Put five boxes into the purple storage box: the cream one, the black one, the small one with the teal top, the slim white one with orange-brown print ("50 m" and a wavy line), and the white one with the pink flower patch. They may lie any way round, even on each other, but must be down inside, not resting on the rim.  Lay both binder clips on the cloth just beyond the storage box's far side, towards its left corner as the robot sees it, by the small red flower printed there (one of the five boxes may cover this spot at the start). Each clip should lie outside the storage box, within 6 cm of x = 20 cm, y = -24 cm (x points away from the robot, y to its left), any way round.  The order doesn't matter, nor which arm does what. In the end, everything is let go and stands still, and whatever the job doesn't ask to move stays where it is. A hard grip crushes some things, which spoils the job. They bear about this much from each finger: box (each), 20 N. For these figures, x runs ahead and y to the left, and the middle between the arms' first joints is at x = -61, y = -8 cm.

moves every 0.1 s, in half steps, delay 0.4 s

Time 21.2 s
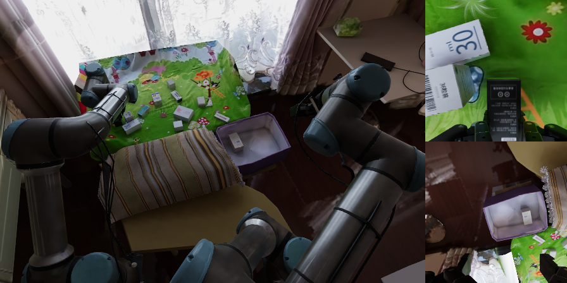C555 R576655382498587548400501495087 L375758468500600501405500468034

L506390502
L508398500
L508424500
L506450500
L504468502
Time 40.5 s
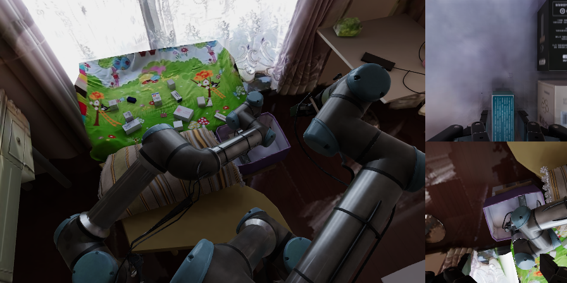C555 R576655382498587548400501495087 L547784448500600501406500467041

L500484502
L500472502
L500432502
L502396502
L500352502
L498320500
L492296498
L488282495
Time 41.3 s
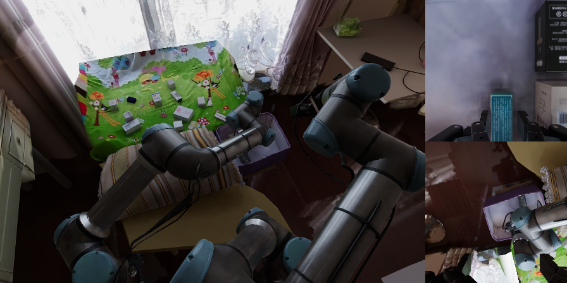C555 R576655382498587548400501495087 L547780447500600500406500467041

L478278491
L469276486
L453280477
L442282471504502500500
L418294459508504502500
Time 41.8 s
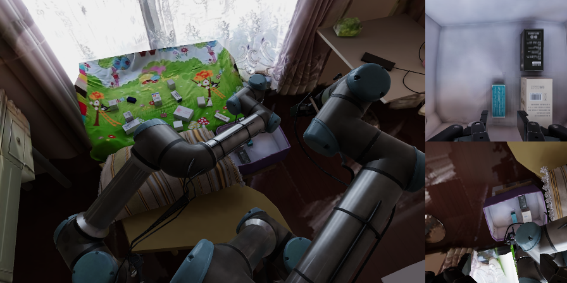C555 R576655382498587548400501495087 L546753447500600500406500467041

L401306450510508503500
L373334437514508503500
L352358428514510503500
L334386419516510503500
L321406412516510503500
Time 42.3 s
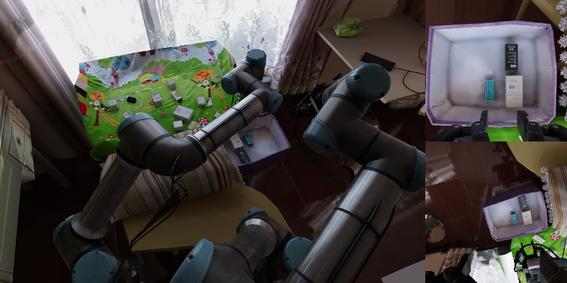C555 R576655382498587548400501495087 L538721443499600502405500468041

L315418408518510503500
L311426405518510503500
L309430405518510503500
L307432405518510503500
R494506508498498500460 L307434405516510503500
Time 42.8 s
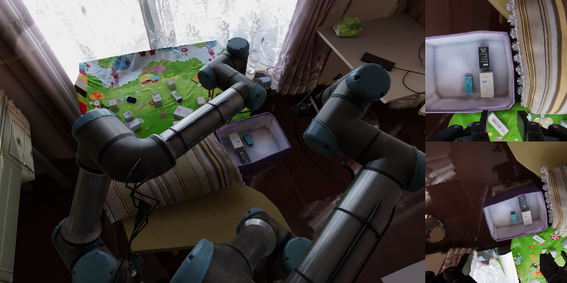C555 R576655382498587548400501495087 L514702431498600510404501473041

R487514517498494498460 L309434403516512503500
R468534542494486496460 L309434403516512505500
R450554563490480493490 L309434403516512505500
R429578592486470491471 L309434405518510505500
R412596613482464491486 L309434405518510503500
